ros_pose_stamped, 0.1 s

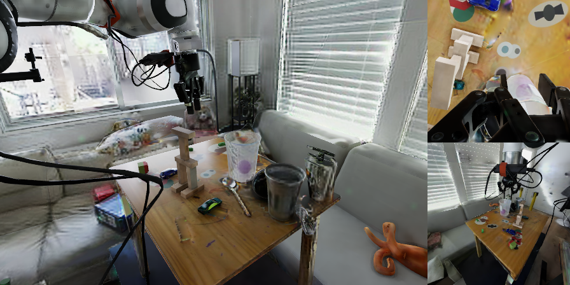R 581 117 228, 5 -7 -100, 94 34 2, 41. Camera 127 -451 416, 63 67 -39, 72 -70 -4
pose: {position: {x: 0.5814, y: 0.1169, z: 0.2281}, orientation: {x: 0.576, y: 0.816, z: -0.013, w: 0.039}}
gripper: {position: 0.0409}

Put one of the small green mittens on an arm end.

pose: {position: {x: 0.6178, y: 0.1299, z: 0.2156}, orientation: {x: 0.519, y: 0.853, z: -0.032, w: 0.048}}
gripper: {position: 0.0410}
